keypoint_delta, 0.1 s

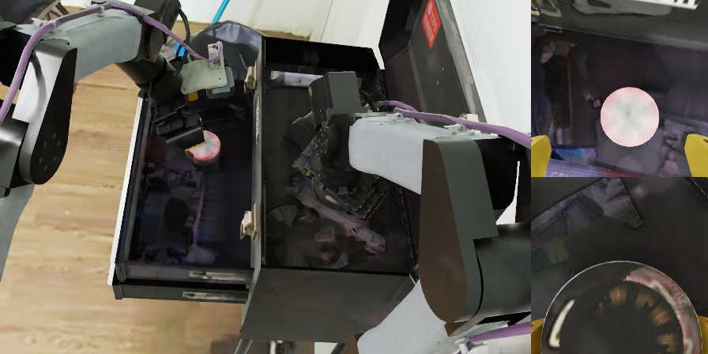R 211 667 461, 26 89 38, 78 4 -63, 81. L -21 681 581, 51 85 13, 19 4 -98, 82. Camera 700, 11 82 57, 99 -14 0

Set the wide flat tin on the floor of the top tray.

R503508502526499495506491508 L503524497492501493497508485
